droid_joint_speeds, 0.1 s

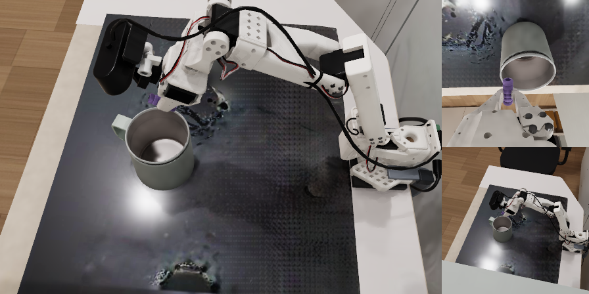R joints -1 26 -50 85 90, 301 9 134, 47 0 -88, 3 100 2, 6. Camera 210 260 526, 3 -45 -89, -100 -6 0

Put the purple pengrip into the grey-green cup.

[-0.09, 0.15, -0.26, 0.06, 0.10, 0.99]
